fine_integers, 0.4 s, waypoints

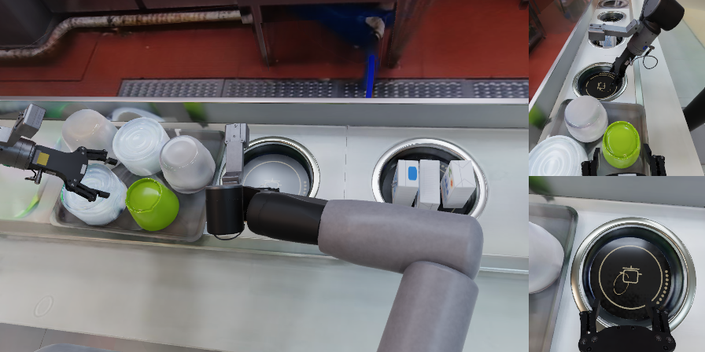R 488 0 153, 50 2 -86, 4 -100 0, 69. L 455 283 277, 5 -73 -68, -100 -6 -1, 69. Camera 103 -189 961, 46 19 -87, 10 -98 -16
48811,-1,15313,-30196,-612,-8138,6946,45501,28283,27678,17896,-16933,7917,6943

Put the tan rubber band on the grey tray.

50425,-31,12425,-30396,976,-8451,6396,45499,28300,27682,17896,-16922,7930,7034
